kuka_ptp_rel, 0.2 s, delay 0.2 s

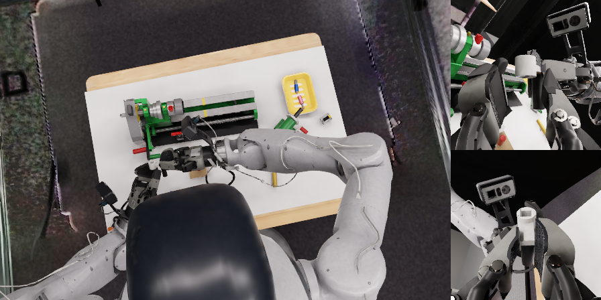R joints -25 -57 -20 -83 9 -38 -10, 322 86 204, 5 100 -3, 63 -6 -78, 14. L joints 77 -47 -15 -85 30 -21 65, 309 115 194, 78 -56 27, -57 -47 68, 30. Camera 155 -49 1361, 14 -3 -99, -20 -98 0

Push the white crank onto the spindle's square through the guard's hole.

R: PTP_REL {A1 0.00, A2 0.00, A3 0.00, A4 0.00, A5 0.00, A6 0.08, A7 -0.01}
R: GRIP(0.0)
L: PTP_REL {A1 -0.05, A2 0.06, A3 0.03, A4 -0.14, A5 -0.07, A6 0.03, A7 -0.11}
L: GRIP(0.0)
